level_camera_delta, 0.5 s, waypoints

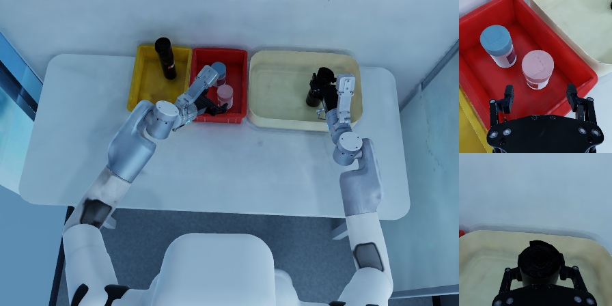R 293 1017 623, -10 21 97, 99 0 11, 45. L -33 1051 569, 49 64 59, 77 0 -64, 69. Camera 1163, 1 94 35, 100 -1 0

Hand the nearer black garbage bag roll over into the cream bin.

R500501500500500500525 L506509509500500500501
